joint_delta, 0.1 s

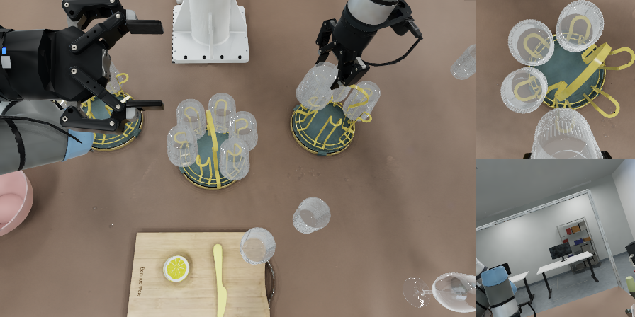R joints 61 -36 63 36 128 69, 594 -65 539, 1 100 0, 94 -1 -33, 87. L joints -43 -112 -128 -74 -120 -169, 388 257 265, 1 -8 -100, 94 33 -2, 67. Camera 834 -16 815, -40 9 -91, 7 100 7

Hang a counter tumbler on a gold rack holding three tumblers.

L511514519463509489459
